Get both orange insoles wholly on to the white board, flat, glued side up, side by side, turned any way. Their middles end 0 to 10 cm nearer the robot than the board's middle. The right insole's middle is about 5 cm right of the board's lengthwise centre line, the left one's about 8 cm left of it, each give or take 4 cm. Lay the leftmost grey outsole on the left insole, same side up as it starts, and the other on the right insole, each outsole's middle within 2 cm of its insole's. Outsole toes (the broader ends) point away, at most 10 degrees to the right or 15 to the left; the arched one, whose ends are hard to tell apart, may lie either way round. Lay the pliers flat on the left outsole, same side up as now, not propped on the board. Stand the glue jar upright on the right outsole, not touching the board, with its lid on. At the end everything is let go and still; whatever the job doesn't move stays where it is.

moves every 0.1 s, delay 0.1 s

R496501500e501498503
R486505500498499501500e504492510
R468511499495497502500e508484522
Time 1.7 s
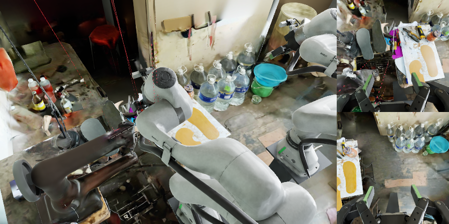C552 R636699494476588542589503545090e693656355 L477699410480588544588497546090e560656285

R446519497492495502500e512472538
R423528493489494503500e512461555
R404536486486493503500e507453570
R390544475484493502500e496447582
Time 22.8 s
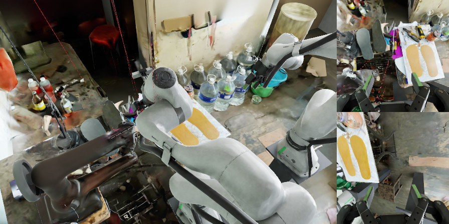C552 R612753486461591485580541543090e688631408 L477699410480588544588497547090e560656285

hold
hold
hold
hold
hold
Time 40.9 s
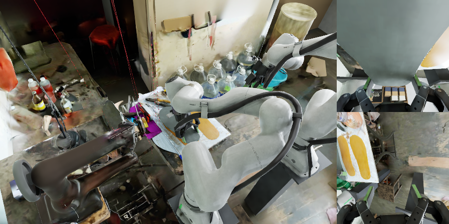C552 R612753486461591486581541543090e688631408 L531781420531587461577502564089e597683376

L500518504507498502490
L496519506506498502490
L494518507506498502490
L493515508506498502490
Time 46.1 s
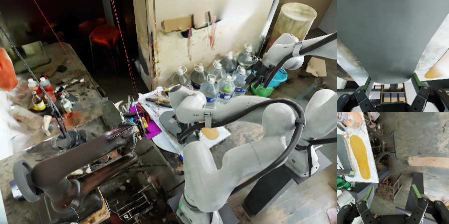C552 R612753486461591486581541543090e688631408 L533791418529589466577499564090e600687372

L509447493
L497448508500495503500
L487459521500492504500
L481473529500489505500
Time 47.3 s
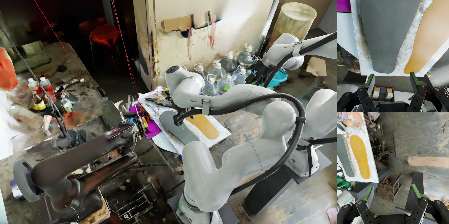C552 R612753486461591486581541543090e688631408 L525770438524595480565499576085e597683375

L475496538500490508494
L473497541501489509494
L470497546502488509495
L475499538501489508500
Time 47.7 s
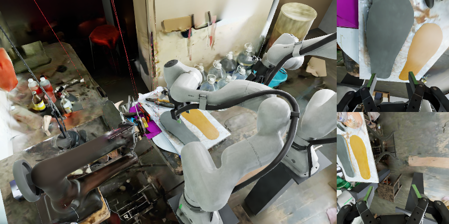C552 R612753486461591486581541543090e688631408 L519768447520597484560500580079e594684381

L473499539501489508500
L472499541502488508500
L469498547503488509500
L474499538502490507500
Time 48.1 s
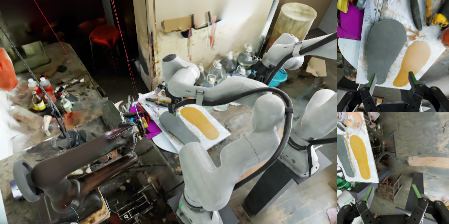C552 R612753486461591486581541543090e688631408 L513766457516598489553501585080e591686386

L473500540502489507494
L472502542502488508494
L469502548503487509495
L473502539502490507500
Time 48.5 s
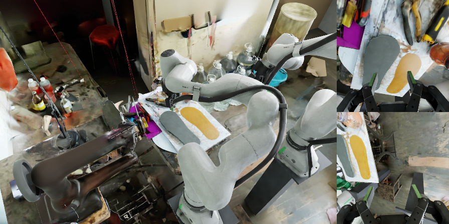C552 R612753486461591486581541543090e688631408 L508766467512599493546501589074e588688391

L472506540502490507500
L471510542502490507500
L470512545503489507500
L473511539502491506500
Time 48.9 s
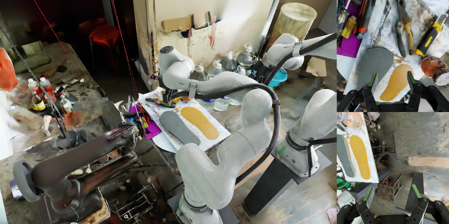C552 R612753486461591486581541543090e688631408 L502767477507600496541501591074e584691396

L475512535501492505500
L478512531501493504500
L480511529502493504500
L482510527502493504500
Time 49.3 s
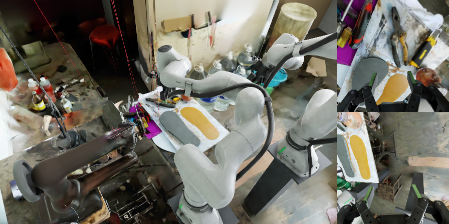C552 R612753486461591486581541543090e688631408 L497771484504600497537501593074e579695401

L483507524502494504500
L485505522502494503500
L486504520502494503500e486497509
L487503519502494502500e486495509
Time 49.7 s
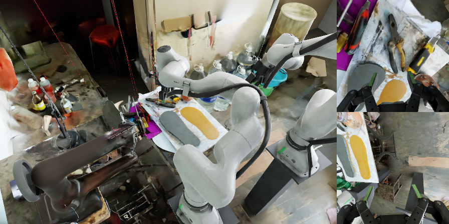C552 R612753486461591486581541543090e688631408 L495774488502600497535502594074e577697404

L487502519502494502500
L488501519502494502500
L489498517502495502500
L491496515502495502500
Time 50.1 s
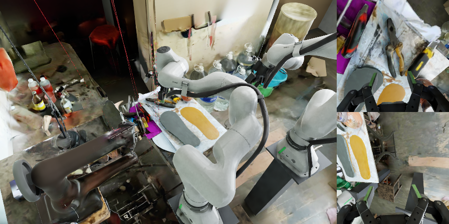C552 R612753486461591486581541543090e688631408 L494777490501600498534502594074e575698405

L492495513502495501500
L492495512502495501500
L492495511502496501500
L492495511502496501500
L492495511502496501500
L492495511502496501500
L492495511502496501500
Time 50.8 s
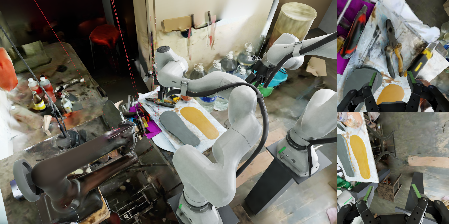C552 R612753486461591486581541543090e688631408 L493777491501600498534501594074e574698406

L494496510502496501500
L497496507501497500500
L500497504
L502497502
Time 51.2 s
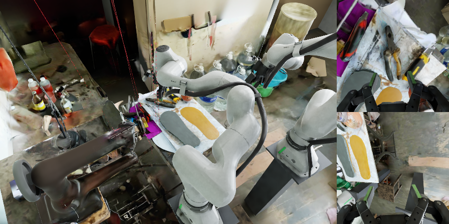C552 R612753486461591486581541543090e688631408 L491776493500600499531501595074e573698406

L502497501
L502497500
L502497500
L502497500
L502497500
L502497500
L502497500
L502497499
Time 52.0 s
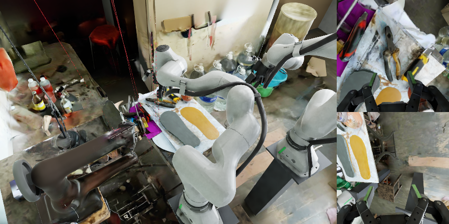C552 R612753486461591486581541543090e688631408 L491776494500600500530501595074e572698407

L502498499
L501498499
L501499498
L500499498
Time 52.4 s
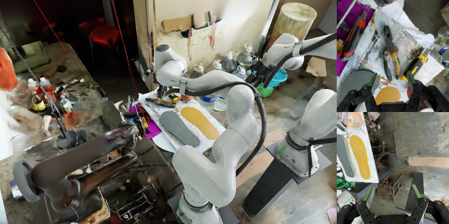C552 R612753486461591486581541543090e688631408 L491776494500600500530500595074e572698407

L500499498
L501513498
L501523497499499500500
L501525498
L501526498
L500523499
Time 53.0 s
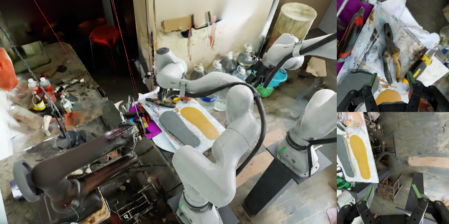C552 R612753486461591486581541543090e688631408 L492781494500600499530501596074e572698407

L499521501501499501500e499504501
L498517501e499502501
L498515501
L500511500
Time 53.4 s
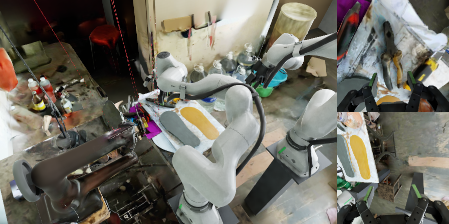C552 R612753486461591486581541543090e688631408 L492787493499600499529501596074e572699407

L500509500
L500509501
L500509501
L500510502e497499502
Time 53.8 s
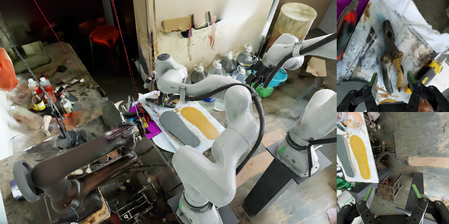C552 R612753486461591486581541543090e688631408 L492790493499600499529502596074e572700407

L500508502e497498502
L500506502
L501502501
hold
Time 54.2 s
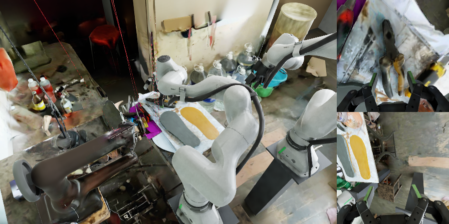C552 R612753486461591486581541543090e688631408 L492793493499600499529501596074e571700408

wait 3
L500500500501499499491
L500500500501499499491
L500499500500500499481
L501499499500500499489
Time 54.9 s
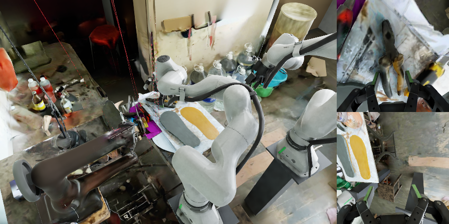C552 R612753486461591486581541543090e688631408 L492792494499600500528501596065e571699408

L501499499500500500475
L501499499500500500484
L501499499500500500484
L501499499500500500484
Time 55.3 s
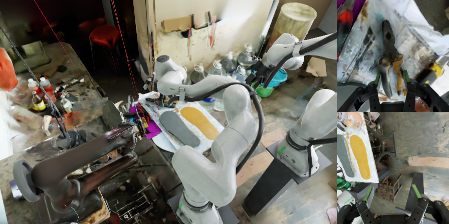C552 R612753486461591486581541543090e688631408 L492792494500600500528500596056e571699408

L501484499
L501470499
L503457493500502500490
L506448485499504500490
L513458469499509500490
L519472456499514499490
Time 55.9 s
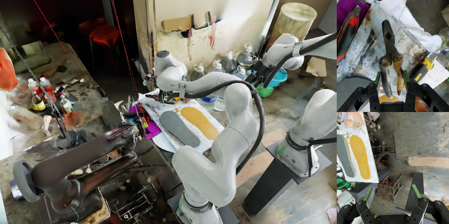C552 R612753486461591486581541543090e688631408 L492783494500600501529499596056e572695406

L522485447498517500490
L522492441498518500490
L520493441499518501490e536481462
L517491444500518502490
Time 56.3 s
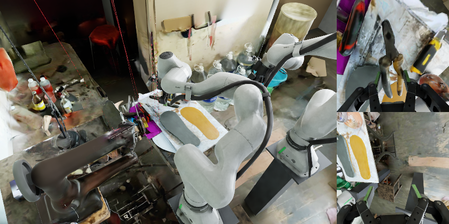C552 R612753486461591486581541543090e688631408 L498780483502600500542500591056e580690399

L517490445500518501490
L517489445500519501490
L517488447500519501490
L516488447501519501490
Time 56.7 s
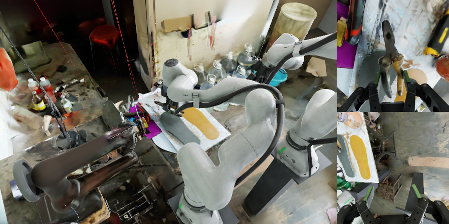C552 R612753486461591486581541543090e688631408 L504780469501600499556500583056e588686390

L517488447501519501490
L516488448501519501490
L516492450501518501490
L514494454501517500490
